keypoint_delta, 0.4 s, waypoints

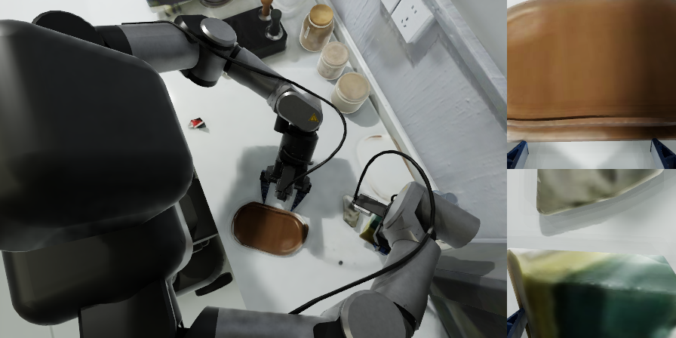R 352 781 27, 11 99 -7, 55 0 84, 85. L 72 812 106, -20 67 -72, -96 0 27, 77. Camera 825, 0 97 25, 100 0 0

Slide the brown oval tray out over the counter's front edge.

R500500499522501535476501467 L499501493502499502493499502
